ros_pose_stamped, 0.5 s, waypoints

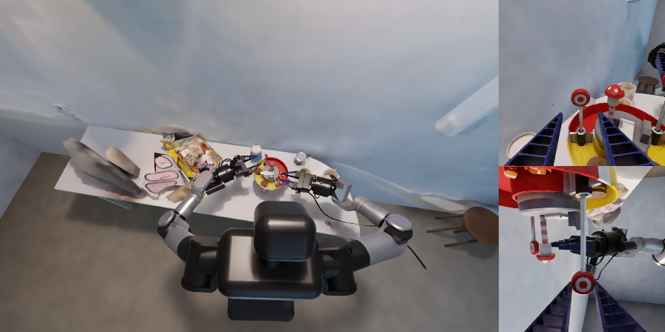R 378 -89 278, 30 93 -20, -95 31 -1, 29. L 480 28 254, 46 -89 -2, -89 -46 0, 46. Camera -1 53 1270, 40 2 -92, 2 -100 -1
right_pose: {position: {x: 0.3778, y: -0.0893, z: 0.2781}, orientation: {x: -0.459, y: 0.626, z: 0.367, w: 0.512}}
right_gripper: {position: 0.0289}
left_pose: {position: {x: 0.4805, y: 0.0282, z: 0.2539}, orientation: {x: 0.611, y: -0.372, z: 0.598, w: 0.363}}
left_gripper: {position: 0.0463}

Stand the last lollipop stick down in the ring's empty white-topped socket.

right_pose: {position: {x: 0.3771, y: -0.0895, z: 0.2650}, orientation: {x: -0.459, y: 0.626, z: 0.368, w: 0.512}}
right_gripper: {position: 0.0000}
left_pose: {position: {x: 0.4805, y: 0.0282, z: 0.2538}, orientation: {x: 0.610, y: -0.372, z: 0.598, w: 0.363}}
left_gripper: {position: 0.0474}
